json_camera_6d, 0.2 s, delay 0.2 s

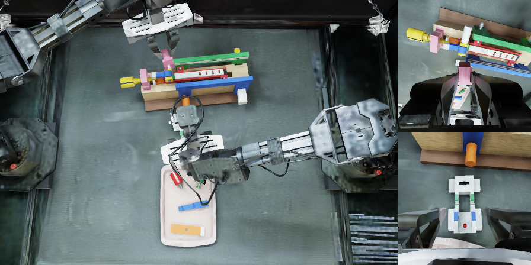R -27 18 939, -12 -28 95, 98 -19 7, 56. L -81 -191 844, 7 44 90, 94 -33 9, 15. Camera 993, 1 -25 -97
{"right": {"position": [-0.027, 0.018, 0.939], "rotation": [-0.159, -0.942, -0.295, 0.980, -0.186, 0.066], "gripper": 0.056}, "left": {"position": [-0.081, -0.191, 0.844], "rotation": [-0.332, -0.838, 0.432, 0.941, -0.327, 0.088], "gripper": 0.015}}

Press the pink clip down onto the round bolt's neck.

{"right": {"position": [-0.027, 0.022, 0.945], "rotation": [-0.160, -0.946, -0.282, 0.981, -0.185, 0.064], "gripper": 0.057}, "left": {"position": [-0.071, -0.212, 0.861], "rotation": [-0.259, -0.879, 0.400, 0.964, -0.260, 0.053], "gripper": 0.000}}
